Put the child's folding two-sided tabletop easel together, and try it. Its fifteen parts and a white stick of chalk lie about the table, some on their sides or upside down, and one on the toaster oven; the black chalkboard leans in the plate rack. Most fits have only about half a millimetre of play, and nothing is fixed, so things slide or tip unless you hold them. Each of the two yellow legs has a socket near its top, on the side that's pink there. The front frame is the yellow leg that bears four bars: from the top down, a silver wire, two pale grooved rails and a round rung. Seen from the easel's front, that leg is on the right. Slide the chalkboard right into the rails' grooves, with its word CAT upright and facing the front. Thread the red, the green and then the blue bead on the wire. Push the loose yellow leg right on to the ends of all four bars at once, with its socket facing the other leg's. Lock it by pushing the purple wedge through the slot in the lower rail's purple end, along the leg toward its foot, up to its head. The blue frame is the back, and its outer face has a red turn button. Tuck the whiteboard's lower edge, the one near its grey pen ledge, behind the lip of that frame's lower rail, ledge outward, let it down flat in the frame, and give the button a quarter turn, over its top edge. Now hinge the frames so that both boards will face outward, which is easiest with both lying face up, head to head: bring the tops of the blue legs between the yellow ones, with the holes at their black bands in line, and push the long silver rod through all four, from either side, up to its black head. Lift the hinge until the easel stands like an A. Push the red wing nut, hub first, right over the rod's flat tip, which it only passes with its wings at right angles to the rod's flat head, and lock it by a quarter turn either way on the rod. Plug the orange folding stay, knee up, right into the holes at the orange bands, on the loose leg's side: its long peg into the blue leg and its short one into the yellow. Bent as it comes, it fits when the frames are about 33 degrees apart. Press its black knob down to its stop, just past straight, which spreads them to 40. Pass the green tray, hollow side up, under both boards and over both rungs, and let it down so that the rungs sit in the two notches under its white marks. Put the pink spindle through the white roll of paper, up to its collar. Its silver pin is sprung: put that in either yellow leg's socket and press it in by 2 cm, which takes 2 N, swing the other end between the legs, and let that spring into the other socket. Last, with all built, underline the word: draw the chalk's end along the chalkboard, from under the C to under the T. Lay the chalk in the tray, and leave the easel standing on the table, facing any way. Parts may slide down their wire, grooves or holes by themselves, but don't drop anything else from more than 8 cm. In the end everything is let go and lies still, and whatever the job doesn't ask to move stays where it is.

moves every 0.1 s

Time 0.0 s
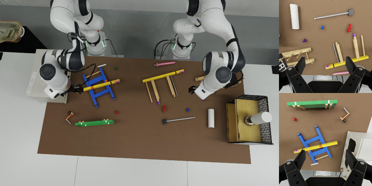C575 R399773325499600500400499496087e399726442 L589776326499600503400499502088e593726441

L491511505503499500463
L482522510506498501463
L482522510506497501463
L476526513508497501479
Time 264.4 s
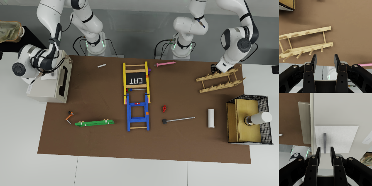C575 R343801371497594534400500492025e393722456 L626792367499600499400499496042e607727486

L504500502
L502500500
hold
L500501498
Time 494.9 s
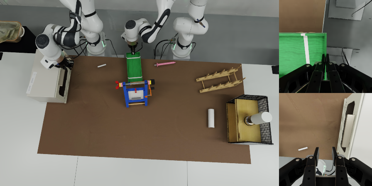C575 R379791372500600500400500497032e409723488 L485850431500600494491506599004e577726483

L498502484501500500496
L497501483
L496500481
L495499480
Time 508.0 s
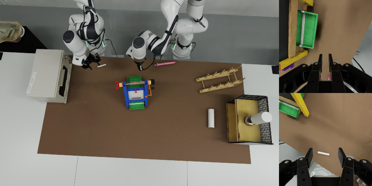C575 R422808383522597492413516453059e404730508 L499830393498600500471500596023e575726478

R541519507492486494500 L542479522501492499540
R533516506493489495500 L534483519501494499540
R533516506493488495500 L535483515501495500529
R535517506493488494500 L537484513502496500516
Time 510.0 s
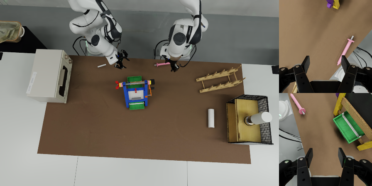C575 R477830399552585495462518409059e392725496 L553810383497600496448502585072e581733502

R541520501493487494500 L537488480504496498500
R534517498494490496500 L529490483505497498500
R536518498494490496500 L529491479506496498500
R539519498494489495500 L529492476506495498500
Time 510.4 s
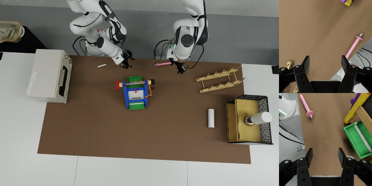C575 R487834402558582498474516405059e395723487 L562807378498600495442503582072e580731499

R544520499493487494500 L533492471506494498500
R535518497494490496500 L526494476506495499500
R536520496494490496500 L526495473506494499500
R539520497493489496500 L527495470506492499500
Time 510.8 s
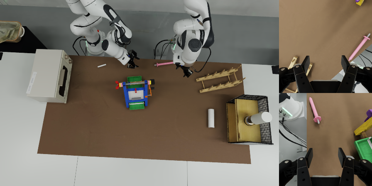C575 R498839405562578502487513402059e400721478 L571805370498600496436502577072e580729493

R543522498492487495500 L530494466505490499500
R536519497493490496500 L524496471505492499500
R537521496494490496500 L524497468505491499500
R539522497493490496500 L524498464505490499500
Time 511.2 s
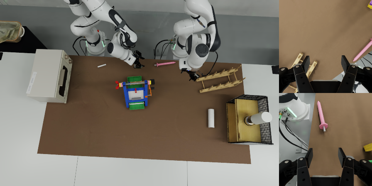C575 R509843408566575507500510400059e408721470 L580804363498600497429501571072e580726485

R543523499493488495500 L527497459504488499500
R535521497494491496500 L522499465504490499500
R532520496494492497500 L523500462504489499500
R530518495494493497500 L523501459504488499500
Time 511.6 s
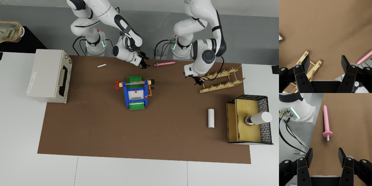C575 R519847410568572512511506401059e415723462 L587802354499600497421501562072e582724475

R531517497494492496500 L526501454504486499500
R525514496495494497500 L521502461503489499500
R516511495496497498500 L522505459503489500500
R509508493497499499500 L523507458503488500500
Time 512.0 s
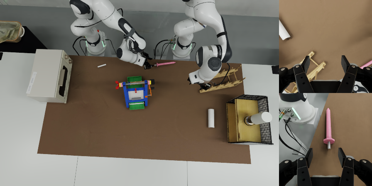C575 R525850411569571514518503402059e420725458 L593802345499600497415500553072e585723466

R504505492497500499500 L527507454503487499500
R503504493 L522507461503489499500
R502503493 L523511460503489500500
R501503493 L524514459503488500500
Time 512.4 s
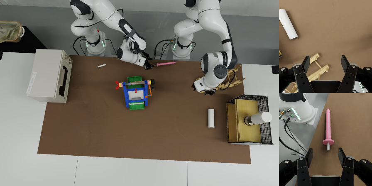C575 R526850411570570514518502402059e421725457 L599803336499600498409500542072e589723456

R501504494 L528516456503487500500
R500504495 L523515463503490500500
R500502496 L524519463503491500500
R499501497 L525523463503491499500
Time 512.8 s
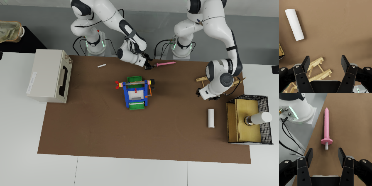C575 R526852410570571513518500402059e422726456 L608807326499600498405499530072e595725446

R499499498 L528526461502489499500
L523523467502492499500
L524527469502492499500
L525531470502493499500
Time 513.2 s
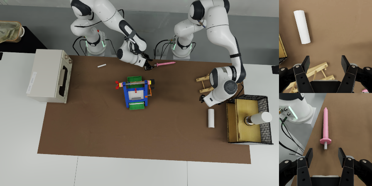C575 R526852409570571512518500402059e422726456 L615813319499600498402500521072e599728437

L527535469502492499500
L522530474502494500500
L522534476502495500500
L523537478502496499500
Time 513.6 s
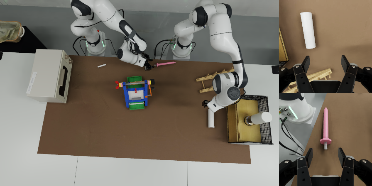C575 R526852409570571513518500402059e422726456 L621822313499600498401499515072e603731430

L526541478502495499500
L521535481502496499500
L521538482502497499500
L520539484502498499500
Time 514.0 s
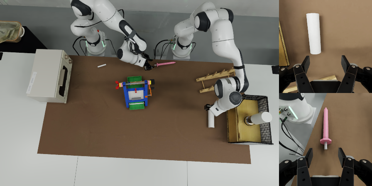C575 R526852409570571513518500402059e422726456 L627831310499600498401499511072e606734425

L520539485502498499500
L518537486502498499500
L514529488
L511525489
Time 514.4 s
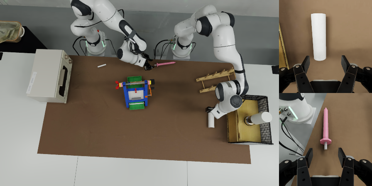C575 R526851409570570512518500402059e422726456 L632840308499600499400499509072e609737421

L510522490
L509520491
L509519492
L509519492
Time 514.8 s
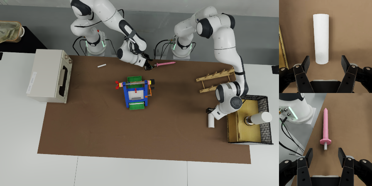C575 R526851409570570512518500402059e422726456 L633843307499600499400499509072e610739419

L508518493
L508518493502499499500
L508518493
L507516493
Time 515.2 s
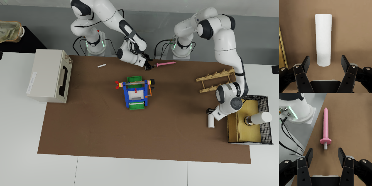C575 R526851409570571512518500402059e421726456 L635846306499600499400499508072e611740418

L505514493
L504511494
L503510494
L503509495
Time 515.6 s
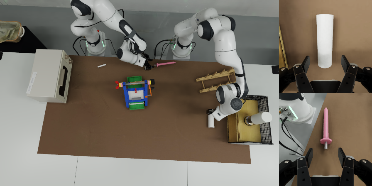C575 R526851409570571512518500402059e421725456 L636847306499600499400499508072e611741417

L502509495
L500506497
L499503498
L498500500
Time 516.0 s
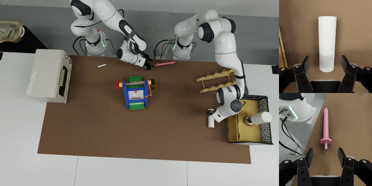C575 R526851409570571512518500402059e421725456 L637849304500600500400500508072e612743415

L497498501
L498497502
L498498503
L499499503
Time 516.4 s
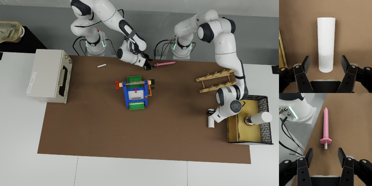C575 R526851409570571512518500402059e421725456 L636849304500600500400500508072e612743414

L500499503
L500499503
L500499502
L500499502
L500499502
R507507501 L500499502
R513513502 L500499502
R517517503 L500499502
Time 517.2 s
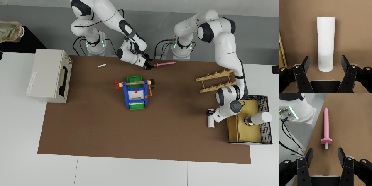C575 R526852410570570513517500402059e422726456 L636849304500600500400500508072e612743414

R520519502 L500499502
R520519498
R518518495
R516517494
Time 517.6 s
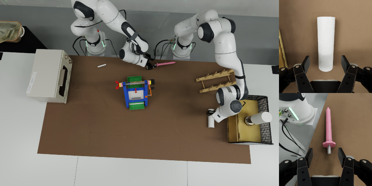C575 R529855412570570514517503402059e425727454 L636849304500600500400500508072e612743415

R515516494497500501500
R515515495497500501500
R515515495497500501500
R513513495497500500500
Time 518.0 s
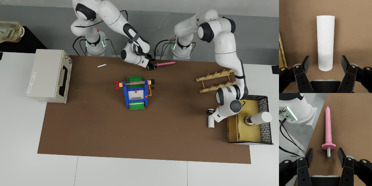C575 R532857412570570514517503402059e427729451 L636849305500600501400500508072e612742415

R511511495496500500500
R508510495496500500500
R507508495496499501500
R507508495497499501500
